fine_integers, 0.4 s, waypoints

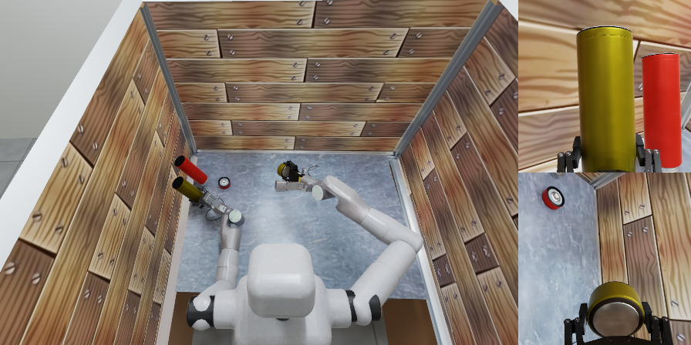R 581 -73 280, 71 51 -48, 60 -8 80, 66. L 563 374 116, 54 84 -4, 82 -52 23, 65. Camera -104 47 1302, 56 0 -83, -3 -100 -2
58103,-7322,28019,15898,19276,14211,6620,56312,37386,11609,-16004,-11280,-17367,6518

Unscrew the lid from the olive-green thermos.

58070,-7355,28060,16014,19165,14329,4244,56278,39063,10213,-15996,-11179,-17196,4158
